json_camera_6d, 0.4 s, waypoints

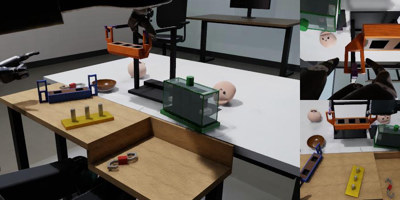R -5 -199 1003, 46 55 69, -72 -22 66, 46, tips -3 90 170, -5 153 186, -15 93 120, -33 96 122, -55 97 119. L -425 -133 1097, 92 -1 -39, 29 -65 70, 90, tips -3 89 162, -3 198 157, 8 104 106, 27 105 107, 46 109 110. Camera 418, -1 -94 -34
{"right": {"position": [-0.005, -0.199, 1.003], "rotation": [-0.514, 0.806, -0.294, -0.721, -0.220, 0.657], "gripper": 0.046, "thumb": [-0.003, 0.090, 0.170], "index": [-0.005, 0.153, 0.186], "middle": [-0.015, 0.093, 0.120], "ring": [-0.033, 0.096, 0.122], "little": [-0.055, 0.097, 0.119]}, "left": {"position": [-0.425, -0.133, 1.097], "rotation": [0.265, 0.763, 0.590, 0.293, -0.647, 0.704], "gripper": 0.090, "thumb": [-0.003, 0.089, 0.162], "index": [-0.003, 0.198, 0.157], "middle": [0.008, 0.104, 0.106], "ring": [0.027, 0.105, 0.107], "little": [0.046, 0.109, 0.110]}}

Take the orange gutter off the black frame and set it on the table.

{"right": {"position": [-0.006, -0.207, 1.003], "rotation": [-0.511, 0.811, -0.284, -0.726, -0.230, 0.649], "gripper": 0.042, "thumb": [-0.003, 0.090, 0.170], "index": [-0.005, 0.152, 0.186], "middle": [-0.015, 0.093, 0.120], "ring": [-0.033, 0.096, 0.122], "little": [-0.055, 0.097, 0.119]}, "left": {"position": [-0.425, -0.133, 1.097], "rotation": [0.265, 0.763, 0.590, 0.293, -0.646, 0.704], "gripper": 0.090, "thumb": [-0.003, 0.089, 0.162], "index": [-0.003, 0.198, 0.157], "middle": [0.008, 0.104, 0.106], "ring": [0.027, 0.105, 0.107], "little": [0.046, 0.109, 0.110]}}
